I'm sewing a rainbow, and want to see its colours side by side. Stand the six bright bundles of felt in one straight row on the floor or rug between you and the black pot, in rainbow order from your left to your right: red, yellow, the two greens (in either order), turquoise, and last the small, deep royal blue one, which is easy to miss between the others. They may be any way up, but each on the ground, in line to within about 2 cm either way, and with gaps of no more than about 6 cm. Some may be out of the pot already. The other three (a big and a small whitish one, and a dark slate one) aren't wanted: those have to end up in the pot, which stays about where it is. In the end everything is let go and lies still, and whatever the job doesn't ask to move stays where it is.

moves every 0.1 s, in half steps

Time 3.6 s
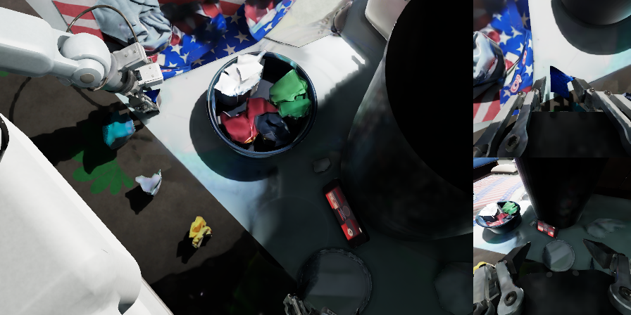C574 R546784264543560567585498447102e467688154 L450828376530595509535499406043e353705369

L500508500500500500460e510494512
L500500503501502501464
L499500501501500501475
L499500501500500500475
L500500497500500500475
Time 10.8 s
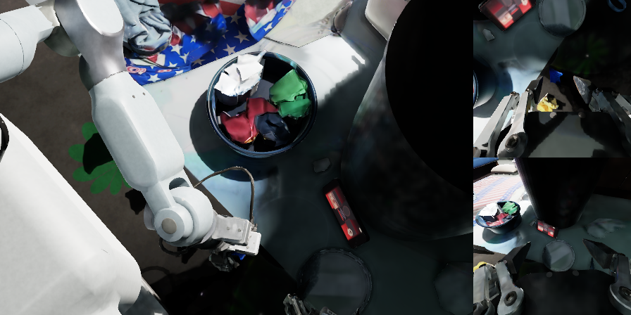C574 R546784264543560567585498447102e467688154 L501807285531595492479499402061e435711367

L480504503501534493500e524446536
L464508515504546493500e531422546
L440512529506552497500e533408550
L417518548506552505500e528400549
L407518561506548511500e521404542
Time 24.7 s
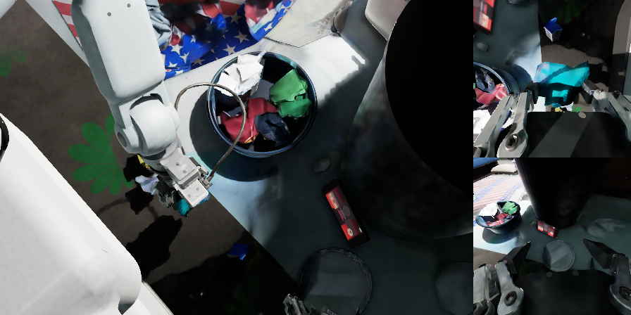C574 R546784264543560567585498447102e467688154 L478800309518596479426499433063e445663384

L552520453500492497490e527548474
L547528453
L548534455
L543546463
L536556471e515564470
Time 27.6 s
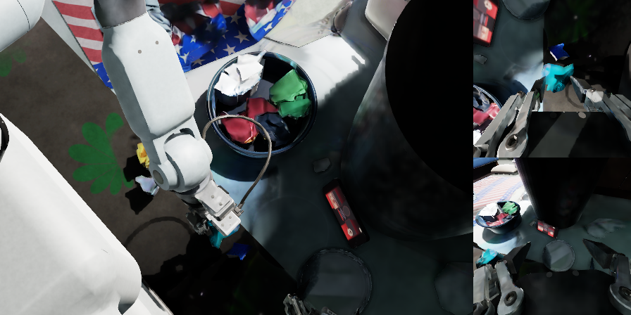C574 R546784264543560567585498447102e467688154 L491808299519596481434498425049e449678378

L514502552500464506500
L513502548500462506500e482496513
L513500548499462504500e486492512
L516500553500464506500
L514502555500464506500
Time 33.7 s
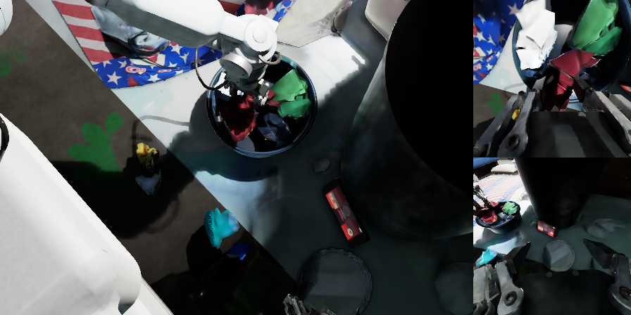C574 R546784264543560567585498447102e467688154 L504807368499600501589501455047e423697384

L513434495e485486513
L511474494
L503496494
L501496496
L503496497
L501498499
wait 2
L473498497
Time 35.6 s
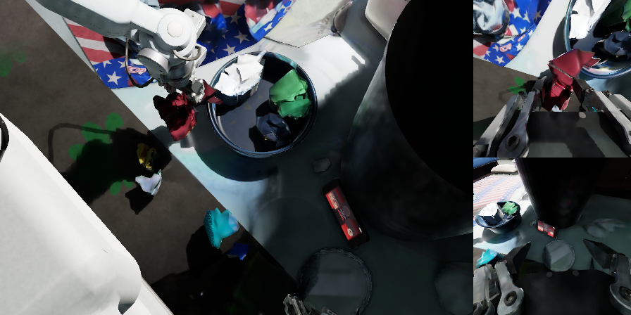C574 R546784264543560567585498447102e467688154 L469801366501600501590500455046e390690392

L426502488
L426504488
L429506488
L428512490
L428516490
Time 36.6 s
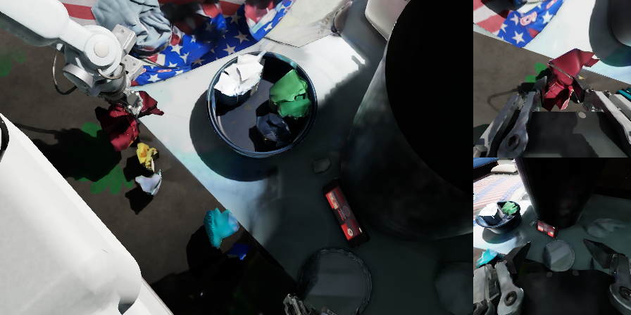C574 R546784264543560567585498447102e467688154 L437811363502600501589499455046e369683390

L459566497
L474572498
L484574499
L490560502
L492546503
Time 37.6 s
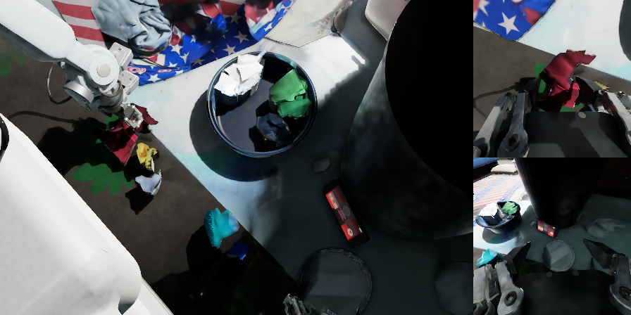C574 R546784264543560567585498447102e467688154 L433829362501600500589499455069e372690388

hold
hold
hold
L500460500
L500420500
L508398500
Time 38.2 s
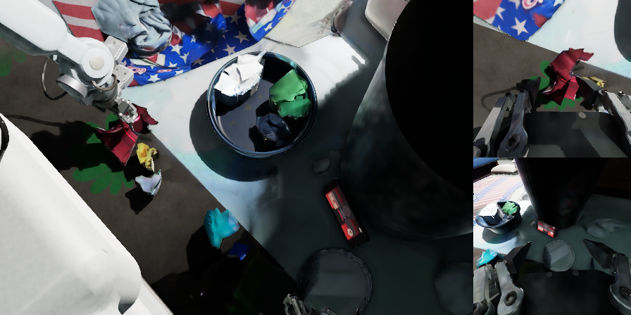C574 R546784264543560567585498447102e467688154 L431819363500600500589500455069e368686389

L514396497
L511436497e488464507
L511476497e503486506
L504498498
L504500498
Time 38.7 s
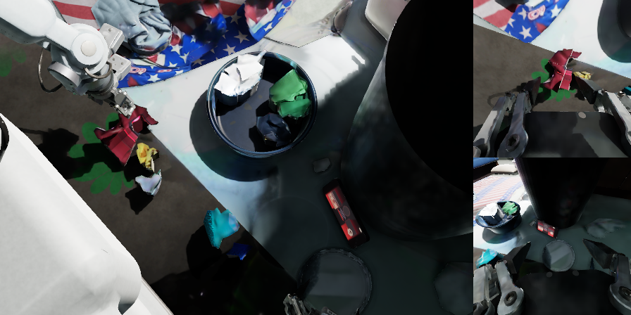C574 R546784264543560567585498447102e467688154 L432809363501600500589499455069e366680390

L504498498
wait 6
L511506480501504501500e517516502
L536516427500512503500e555550502
L562522358499522501500e595590496
L571516317497526500500e613610479
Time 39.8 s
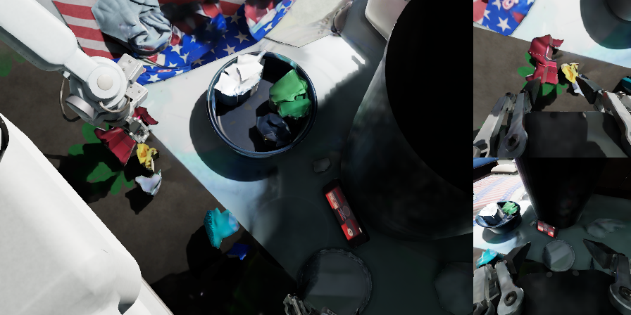C574 R546784264543560567585498447102e467688154 L441812345500600502584501446069e377690389

L561504316496524499500e605604467
L538496371497514497500e570570469
L514496444499506499500e528528485
L501500490
hold
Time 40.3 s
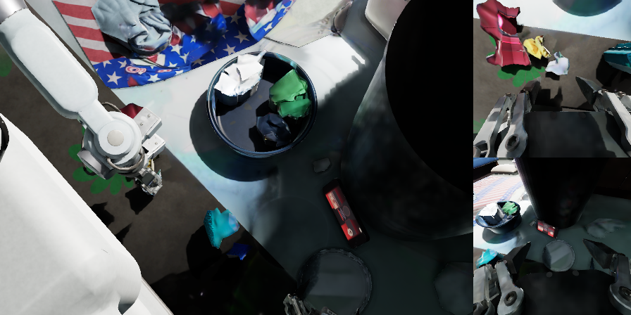C574 R546784264543560567585498447102e467688154 L448811323501600500579500439069e391703385

hold
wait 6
L497528506
L496556510
L493570507
L494570503
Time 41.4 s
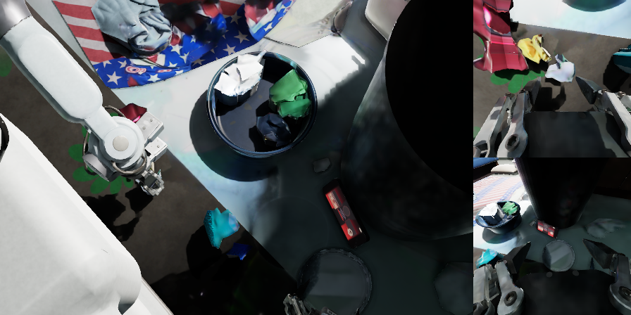C574 R546784264543560567585498447102e467688154 L448821324501600500579499438069e391706383

L496554502
L494542503
L500534500
L499534499
L499520501500500500460
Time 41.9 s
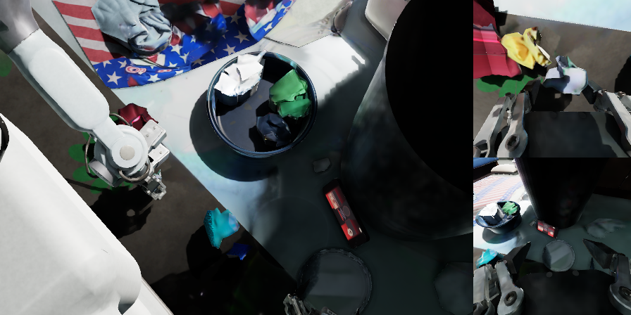C574 R546784264543560567585498447102e467688154 L448831324501600500579500439064e393710380

L499508501500500500460
L500502500499500499460
L500500500500500500460
L500500500500500500460
L500500500500500500460
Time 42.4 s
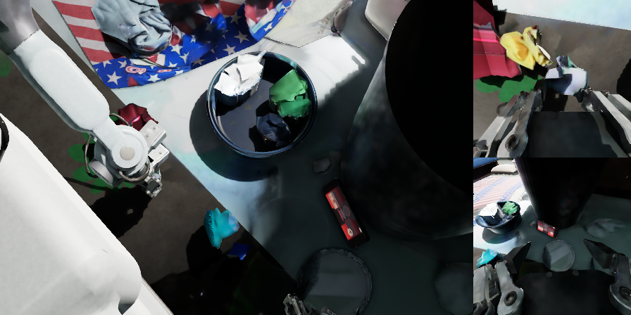C574 R546784264543560567585498447102e467688154 L448832324501600500579500438044e393710380

L500466500
L500430500
L506410497
L510408495
L508408497
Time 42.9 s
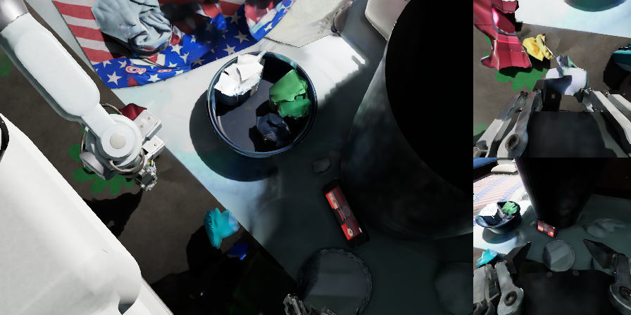C574 R546784264543560567585498447102e467688154 L447815325500600501579501438044e390704384

L507408498
L507444498
L506478497
L501496499
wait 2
L522488518
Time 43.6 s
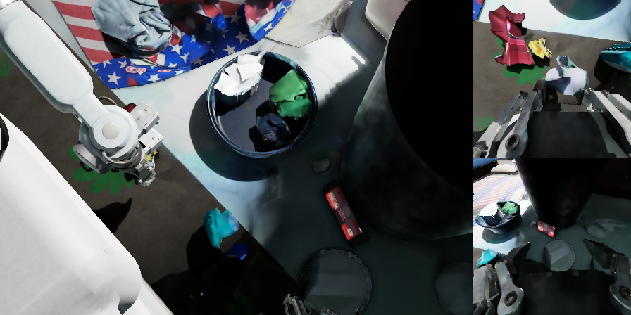C574 R546784264543560567585498447102e467688154 L448806324500600500579500438044e390700386

L545478534
L564482549501502499490
L565490547501506499490
L564496549e540478513
L564498549501504499490e540476513
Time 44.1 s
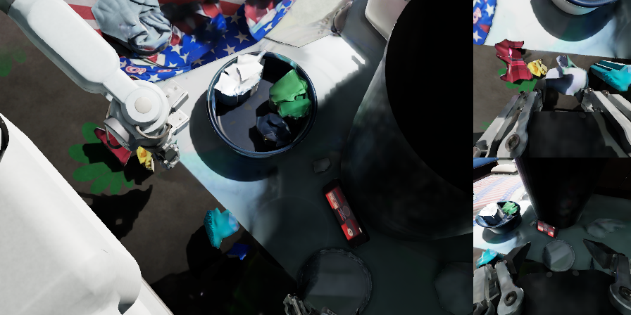C574 R546784264543560567585498447102e467688154 L462802334500600499577499436044e396696389

L563500553501506499490
L561502549501506499490
L564500549501506499490
L562500548500506500490
L564500552501504499490
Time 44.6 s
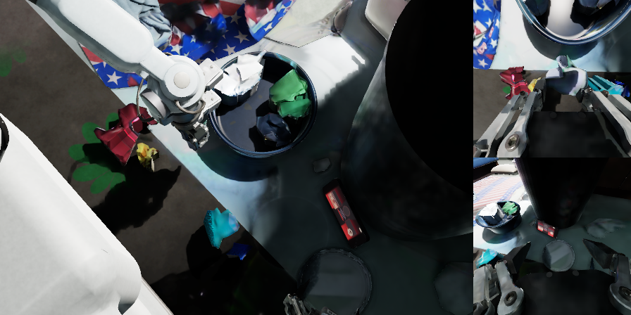C574 R546784264543560567585498447102e467688154 L476803345500600499572499431044e405693390

L564500552501504499490
L561500549500504500490e544486500
L562502550501504499490e545486499
L560512550503506500490
L555522546501508501490
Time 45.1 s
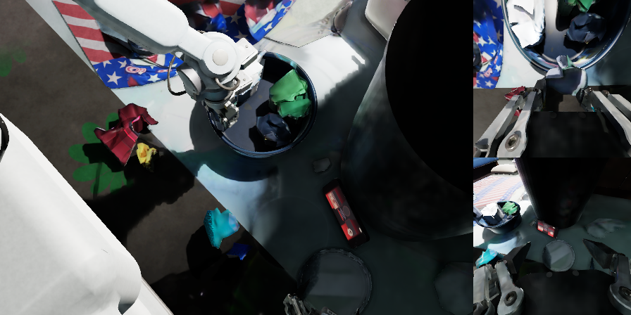C574 R546784264543560567585498447102e467688154 L490804355501600499569499427044e414691390

L545540540
L535554536
L515568519
L505574510
L496578504
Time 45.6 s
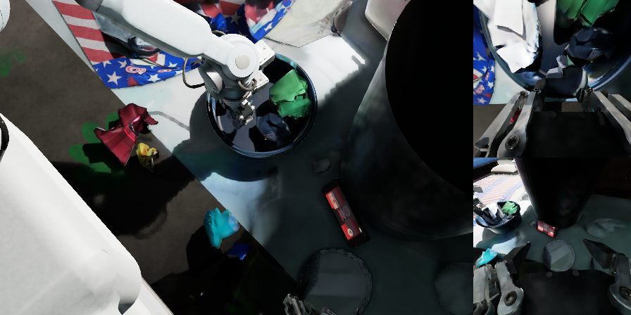C574 R546784264543560567585498447102e467688154 L499818361501600499567499426044e423697384

L494578503e528520476
L493562502e525512482
L495544506
L499522507501500501527
L497508503500500500527
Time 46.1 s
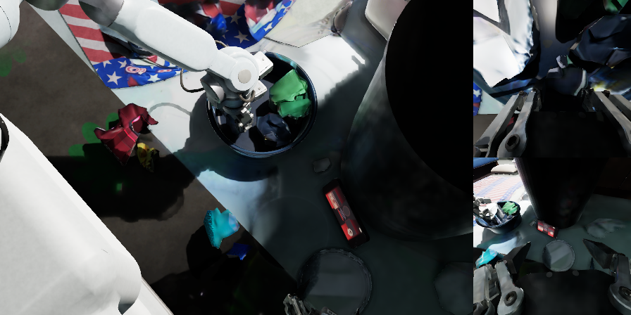C574 R546784264543560567585498447102e467688154 L498830362500600500567499426054e427700380

L500502500500500500523
L499500499500500500507
L499500499
L499502499
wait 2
L500460503
L500422503
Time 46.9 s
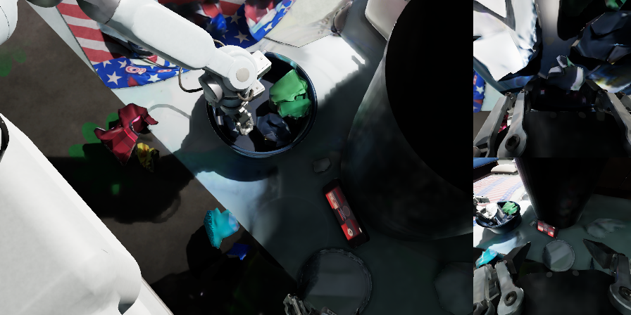C574 R546784264543560567585498447102e467688154 L496826362499600500568500426069e426699382

L511402500
L511406494
L508432494500502497526e495456523
L507452498500502497526e501462517
L501476499500502500519
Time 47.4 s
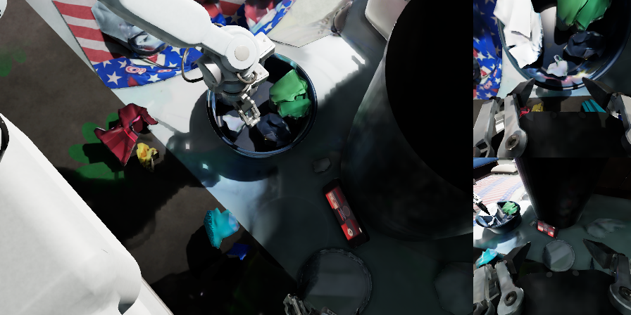C574 R546784264543560567585498447102e467688154 L498808362501600500567499426092e423689388

L499492501500500500505
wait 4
L504498501e503498500
L516500509503504494500e506496500
L533502520507510490500e508496500
L546502527511514486500e513494498
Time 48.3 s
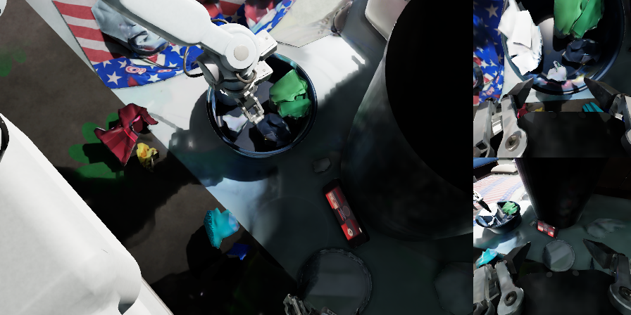C574 R546784264543560567585498447102e467688154 L502808364506600503564498423095e424687388

L560500529511518483500e516492498
L569498532512524478500e518490498
L576496536513530477500e520486497
L577492531515534478500e523486496
L577488526516538480500e525484496
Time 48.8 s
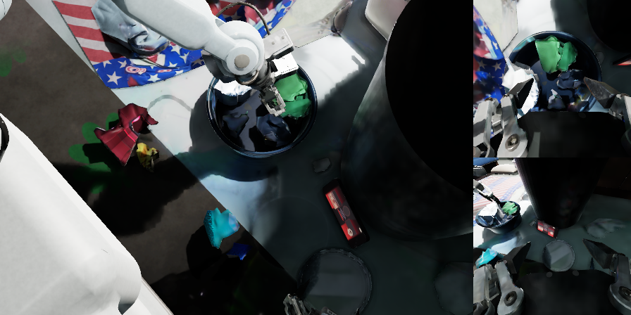C574 R546784264543560567585498447102e467688154 L521807372528595509540497408095e428685388

L573488519515544481500e525482496
L564488514515548484500e525482496
L551490510517550488500e524482495
L541494503517552494500e527482495
L526498502517552499500e528480493
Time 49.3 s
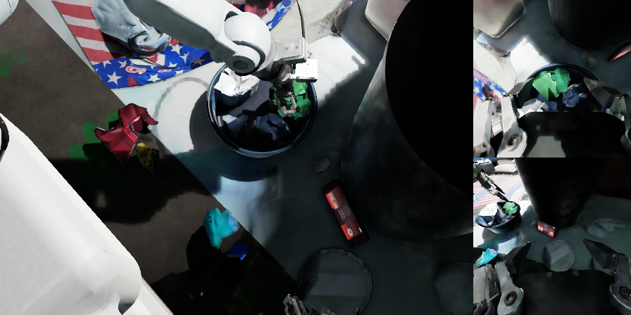C574 R546784264543560567585498447102e467688154 L536804372543590504494508400095e434680387

L513502507517550505500e525480494
L500506511517548508500e524480492
L491508516517546511500e522480494
L479508522517542514500e520482494
L474508528518538516500e520482494
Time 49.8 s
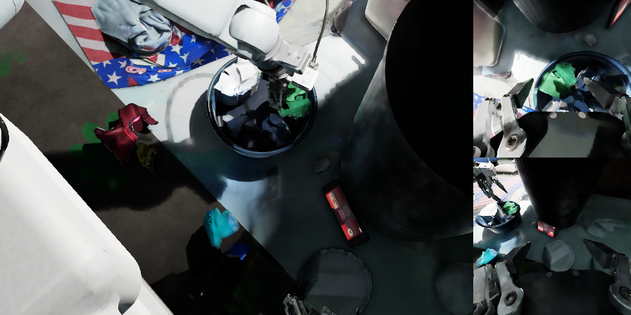C574 R546784264543560567585498447102e467688154 L533806374535594500452519414095e440676385

L474508531516532518500e517484494
L476506532513526515500e514488494
L480502530512520511500e511488497
L484500526510514510500e508490497
L492500514506508505500e506496497
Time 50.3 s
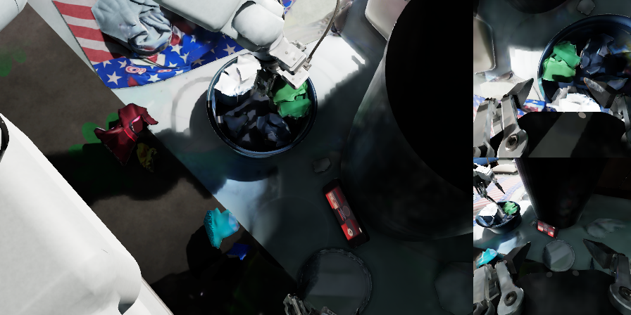C574 R546784264543560567585498447102e467688154 L527808380525597504434520428095e442673384

L499498507e504498498
L502500504
L503498503
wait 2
L504524498
L504550498
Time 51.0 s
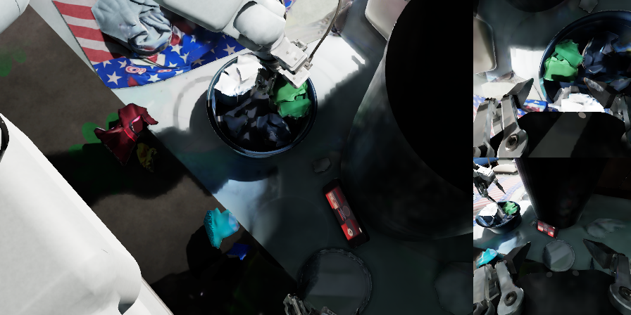C574 R546784264543560567585498447102e467688154 L528810381525597504433520428095e443674383

L499564499
L494562503
L497548506
L497538503
L500532503
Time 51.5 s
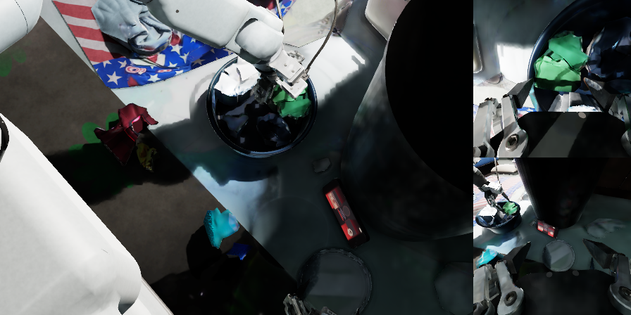C574 R546784264543560567585498447102e467688154 L527822381524597504433520428095e446684378

L499532501
L496522502501500501460
L496508502501500501460
L499502501500500500460
L499502501500500500460
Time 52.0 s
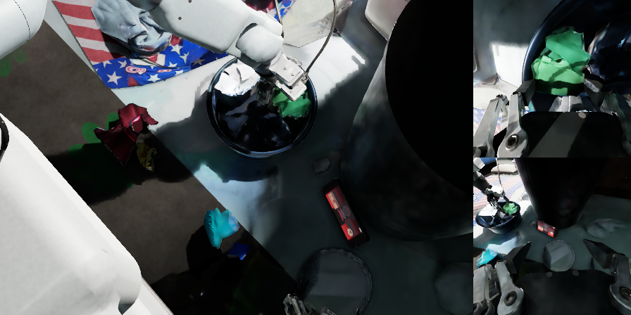C574 R546784264543560567585498447102e467688154 L527825381524597504433520428082e447686377

L499502501500500500460
L499502501501500501460
L500466500
L500432500e477454536
L506408500e473438543
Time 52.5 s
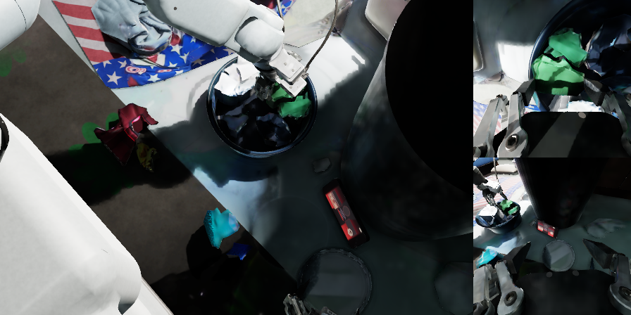C574 R546784264543560567585498447102e467688154 L526818382523597506433520428082e445681380

L508406494
L507408490
L504410493
L503444494
L505478494
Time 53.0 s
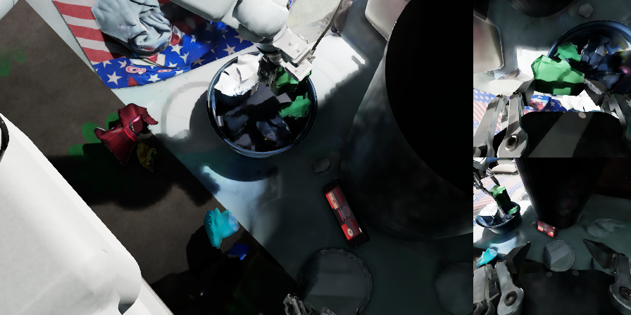C574 R546784264543560567585498447102e467688154 L527799381524597505433520428082e440668387

L500498494
L500500497
hold
L477500481
L455500466
L443500452
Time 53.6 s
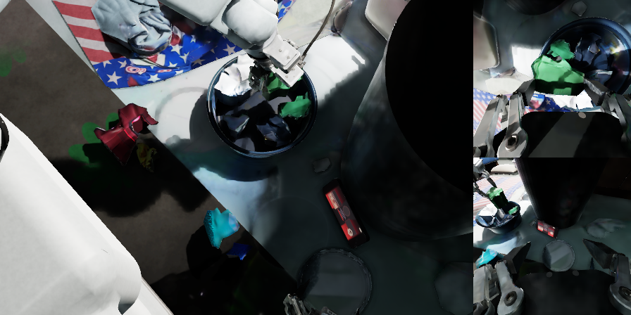C574 R546784264543560567585498447102e467688154 L521800378523597506434520428082e437667388

L447496451e479474513
L447496451e488468510
L445496456
L442500457
L442500454
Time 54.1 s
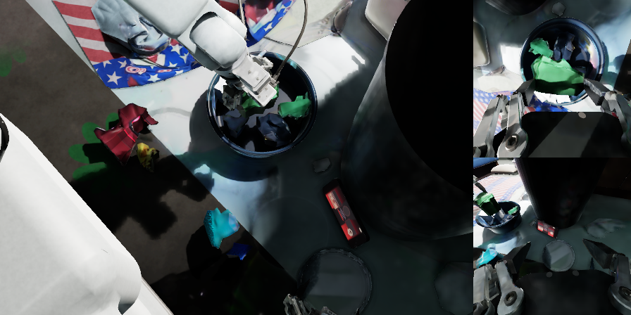C574 R546784264543560567585498447102e467688154 L508799367524597506434521428082e432663392

L443500452e500470503
L442502451e510464498
L443498458
L442500457
L441500455e503482500
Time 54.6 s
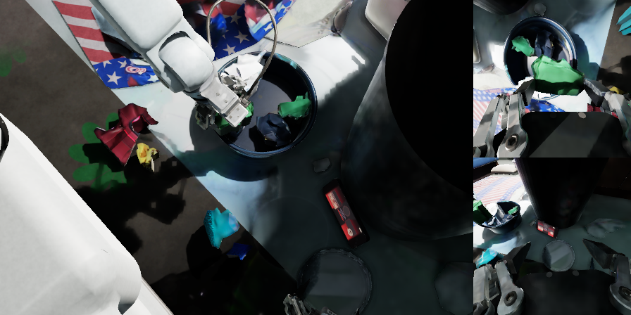C574 R546784264543560567585498447102e467688154 L494800357524597505434520428082e430660393

L440500452e514476494
L442498457
L442500457
L441504455e514492494
L440506452e528488488
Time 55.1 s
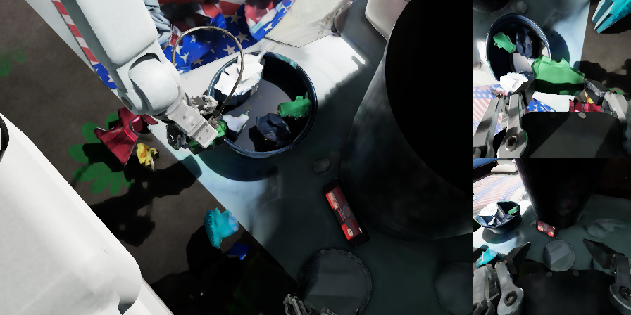C574 R546784264543560567585498447102e467688154 L482800347524597505434520427082e431658392

L442508457
L441512458
L442520454e521518489
L443524455e529520483
L449534461
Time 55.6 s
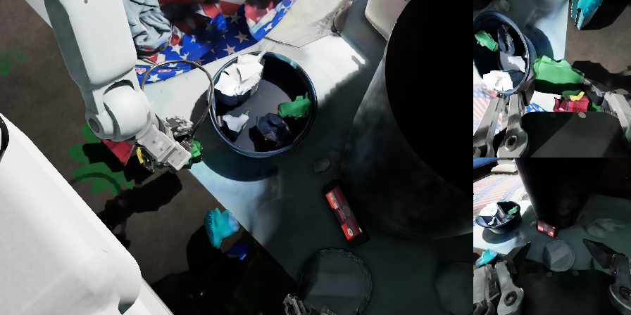C574 R546784264543560567585498447102e467688154 L468804336524597506434521428082e436662389

L449542463
L459552470
L471560478
L483564489e512556481
L491566495
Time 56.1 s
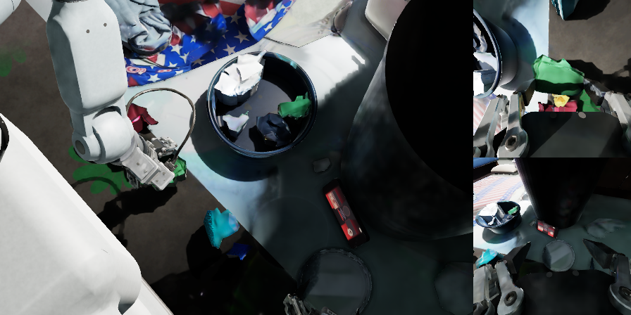C574 R546784264543560567585498447102e467688154 L460818330524597505433520428081e438676386

L499554501
L500542503
L504522501500500497521
L503508500500500497521e493508502
L500500500500500500518
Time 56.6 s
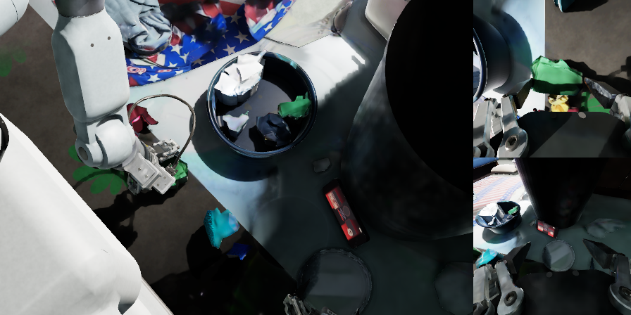C574 R546784264543560567585498447102e467688154 L459825330524597505433520428098e438681384

L500500503500500500506
hold
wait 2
L501456501
L501412501
L503388497500500500461
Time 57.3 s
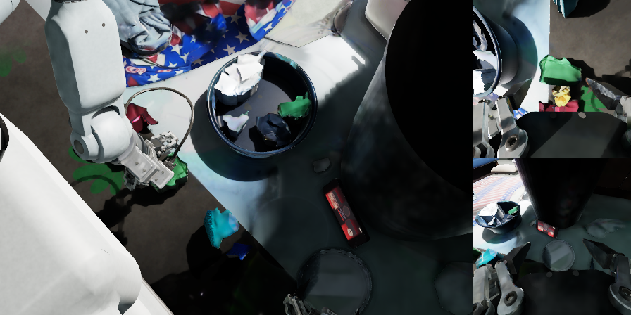C574 R546784264543560567585498447102e467688154 L459814331524597505434520428097e437674387

L501386493500502500461
L501432493499502499470
L501476493497500500489e506476500
Le510492495
hold
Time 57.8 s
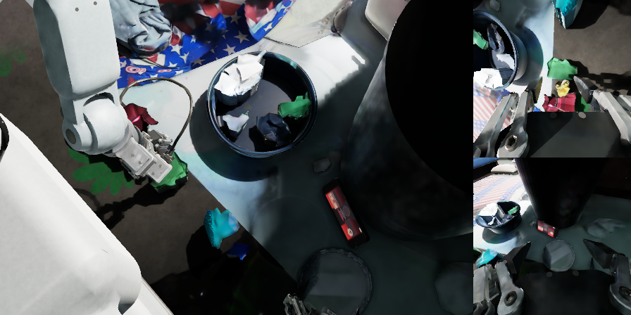C574 R546784264543560567585498447102e467688154 L460803331524597505434520428062e436664389

hold
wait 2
L509502503500498500500e501502499
L537510516503490497500e503510497
L582520533504476493500e501522496
L620524547504464490500e503532494
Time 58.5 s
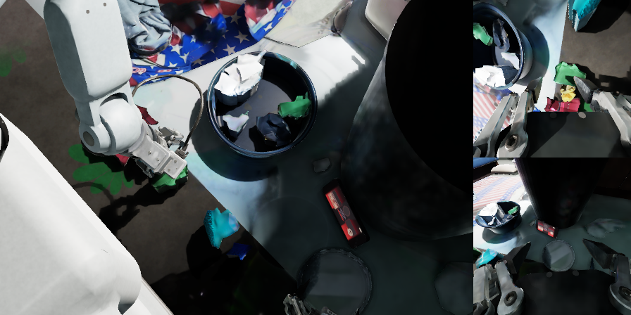C574 R546784264543560567585498447102e467688154 L469805334525597509443522421062e437667389

L649522560501454487500e501538493
L668516570497442486500e500544492
L674510575490432488500e500550489
L671502578484426488500e500554486
L658496583478422488500e498554484
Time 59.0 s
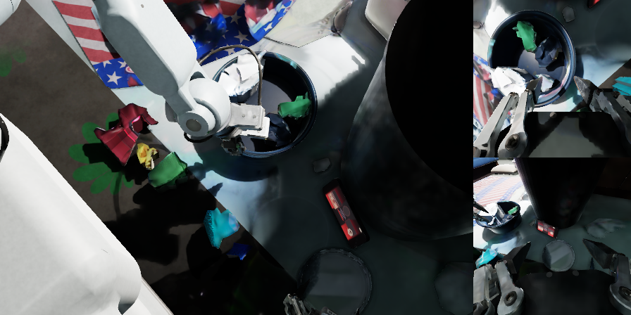C574 R546784264543560567585498447102e467688154 L508808350526596514497515401062e437678386

L639492583473420491500e497554483
L616492581469422493500e494552483
L594492578467426491500e494548483
L572496570467432491500e492542485
L551498559470444494500e494536486
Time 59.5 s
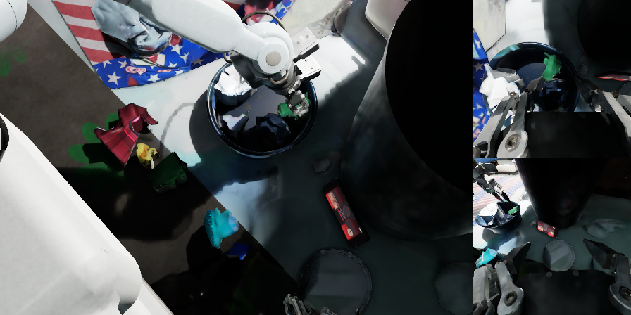C574 R546784264543560567585498447102e467688154 L533806367526597502557486419062e435689382

L534500546477458495500e495528487
L518502528486474498500e497518492
L506502511494490500500e501508496
hold
hold
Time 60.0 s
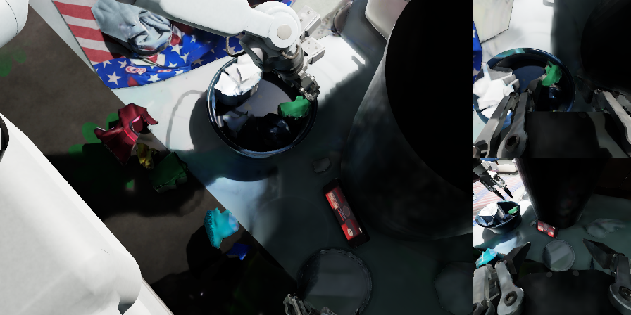C574 R546784264543560567585498447102e467688154 L536806372528596498568479430062e435693381

hold
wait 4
L497528500496492504500
L494556500490486507500
L494570503495490506500
L495568511
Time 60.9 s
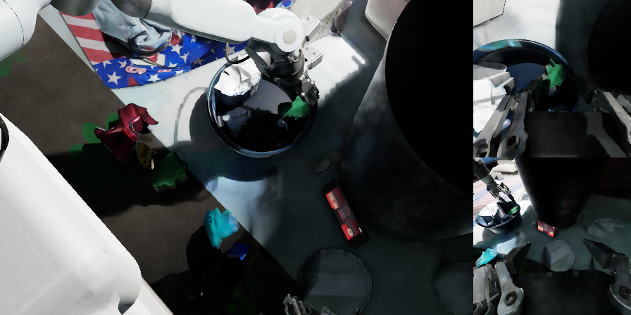C574 R546784264543560567585498447102e467688154 L536816371525597495573478436062e439697376

L496554507
L495542506
L497534506
L496534504
L497522503500500500460e512500490
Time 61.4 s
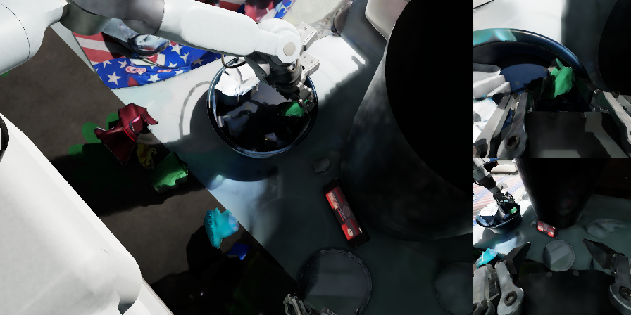C574 R546784264543560567585498447102e467688154 L535826371524597495574478436057e442702370

L497510503500500500460e508494497
L500500508503500500460
L499500507503500500460
L499500507503500500460
L500498506501500501460
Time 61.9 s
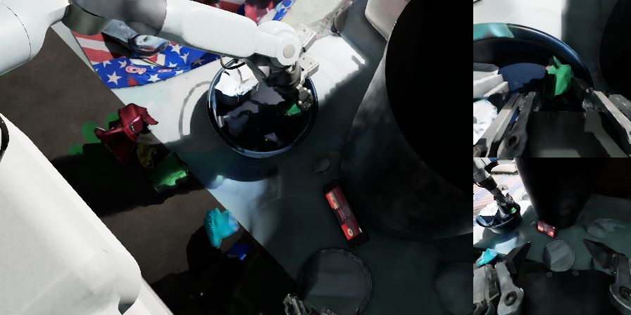C574 R546784264543560567585498447102e467688154 L535826371524597495574478436046e443700371

L500464506
L499430504
L507408498
L511406488
L509408487
